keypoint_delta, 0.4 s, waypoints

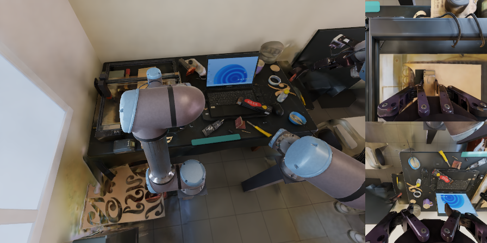R 668 538 609, -7 88 47, -99 -2 -11, 88. L -145 908 636, 0 100 0, -99 0 -12, 33. Camera 952, 1 87 50, 100 -1 0

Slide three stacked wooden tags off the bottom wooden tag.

L472508497533501504468501496
